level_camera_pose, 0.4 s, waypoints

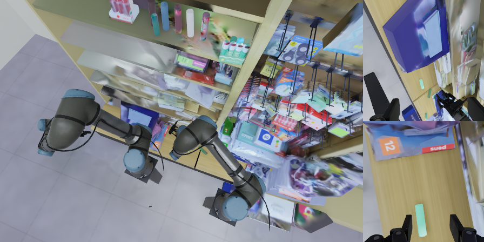R -28 1633 497, -14 98 14, 50 -5 86, 54. L -628 1289 469, 58 77 26, 45 -57 69, 88. Camera 1875, 0 93 37, 100 0 0
R493908374486598514550495586054 L343822367558577526545443569088

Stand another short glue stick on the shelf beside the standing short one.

R512950362484598506540501592054
